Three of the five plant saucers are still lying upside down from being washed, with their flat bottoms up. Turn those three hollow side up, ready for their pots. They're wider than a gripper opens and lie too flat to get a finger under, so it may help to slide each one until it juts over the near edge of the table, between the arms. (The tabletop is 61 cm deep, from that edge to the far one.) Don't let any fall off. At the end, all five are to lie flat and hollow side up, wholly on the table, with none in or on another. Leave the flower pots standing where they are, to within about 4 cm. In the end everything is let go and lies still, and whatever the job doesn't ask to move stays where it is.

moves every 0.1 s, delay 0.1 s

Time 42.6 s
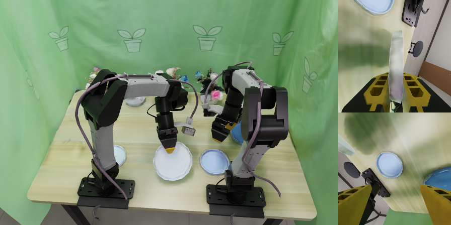C546 R548679391485596476555528578094 L498681374511579439513438422013

L500527498479499497490
L500519495484500497490
L501510492489500497490
L502506491492500497522
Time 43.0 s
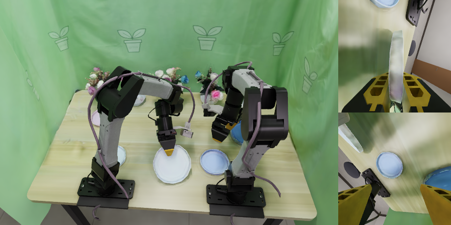C546 R548679391485596476555528578094 L497688376512569429512428432013

L502508491493499499522
L501512491494499500539
L500515491494499501524
L499517487499498503534
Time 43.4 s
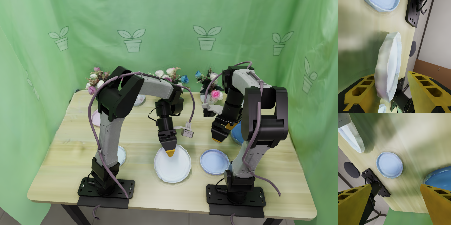C546 R548679391485596476555528578094 L498689377514570430509429431051

L497519484504498505524
L495516483510498508511
L495511484515499508500
L494510489518498509500
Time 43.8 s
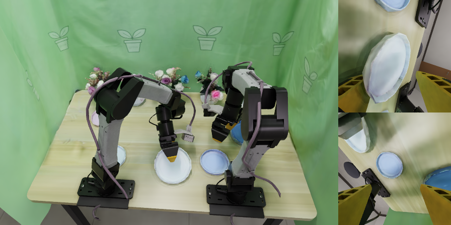C546 R548679391485596476555528578094 L499695377514578439510438423079

L490512493518497511500
L487513502518497512500
L484513510519497512500
L485502507513498510500
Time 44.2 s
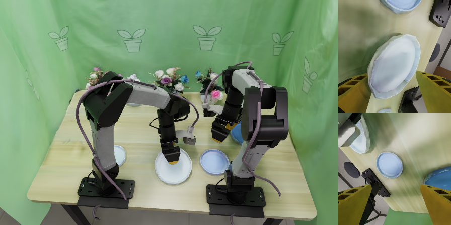C546 R548679391485596476555528578094 L500696379511591460513459410079

L486491501507499508500
L491476498503500505509
L496465500503500503509
L502457504504500500510
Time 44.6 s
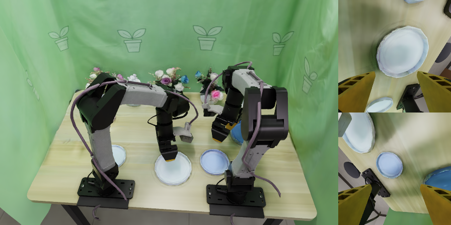C546 R548679391485596476555528578094 L495692382505595469518469407086

L502456504504500499506
L502473501
L502489499
L500500496
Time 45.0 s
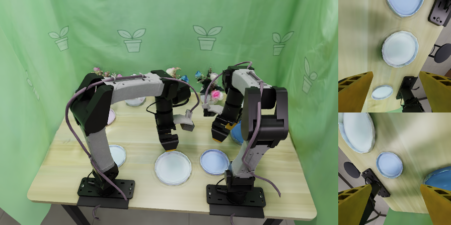C546 R548679391485596476555528578094 L496679384506597475517474405093

L499501495498500502500
L499501495497500502500
L500501495
L501502496
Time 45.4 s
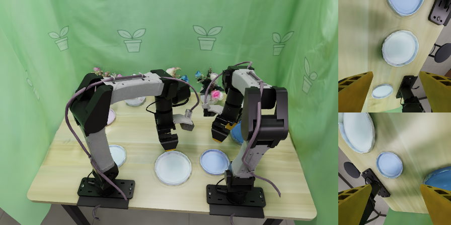C546 R548679391485596476555528578094 L496679384505597475518474405093

L501502496
L501502496
L501502497
L502502497
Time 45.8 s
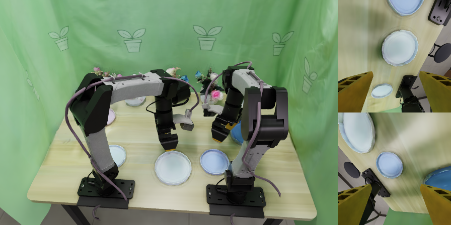C546 R548679391485596476555528578094 L496678384505596474518474405093

L502502498
L501501499
hold
hold
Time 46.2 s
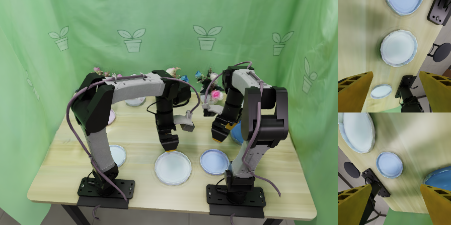C546 R548679391485596476555528578094 L496679383505596473518472406093

hold
hold
hold
hold
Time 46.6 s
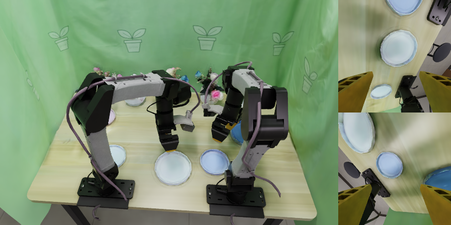C546 R548679391485596476555528578094 L496679383505596473518472406093

hold
hold
hold
hold
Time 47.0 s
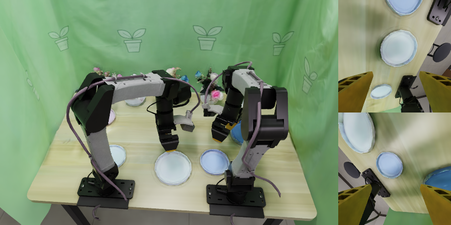C546 R548679391485596476555528578094 L496679383505596473518472406093

hold
hold
hold
hold
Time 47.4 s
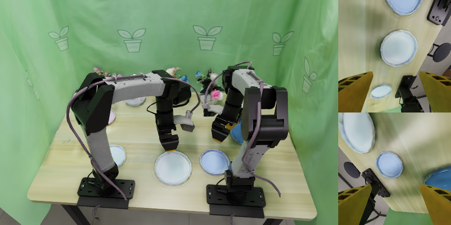C546 R548679391485596476555528578094 L496679383505596473518472406093

done
